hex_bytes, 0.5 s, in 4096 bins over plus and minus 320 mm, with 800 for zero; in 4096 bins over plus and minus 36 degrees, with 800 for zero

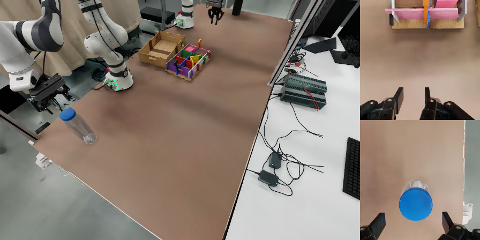R -561 559 488, 1 100 -1, -49 0 -87, 89. L 277 645 1483, -6 99 -9, -84 0 55, 38. Camera 858, -2 81 59, 100 2 0

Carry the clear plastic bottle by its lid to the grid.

7FE7FB8EE80080080000080080080080080080091E
